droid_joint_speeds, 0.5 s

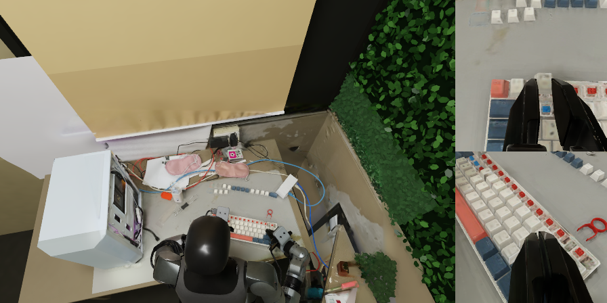R joints 10 -22 -26 -12 7 4 72, 198 -200 66, 60 65 -46, 73 -68 -1, 0. L joints -40 23 -62 -22 -72 21 83, 258 -11 57, 76 -10 -64, -13 -99 0, 12. Camera -83 -43 1145, 52 3 -85, 7 -100 1

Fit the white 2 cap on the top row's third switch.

[0.00, -0.01, 0.01, 0.02, 0.01, -0.01, 0.00, 1.00, 0.06, 0.00, 0.05, -0.02, 0.03, 0.06, -0.03, 1.00]
